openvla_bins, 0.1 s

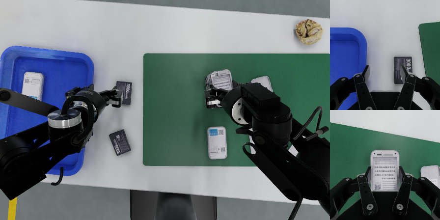R 162 -66 608, -7 -40 91, 98 -18 0, 59. L -180 -63 639, 4 -40 91, 100 10 0, 67. Camera 695, -1 -1 -100

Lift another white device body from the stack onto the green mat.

128 128 128 128 128 128 146 132 128 130 128 128 128 193
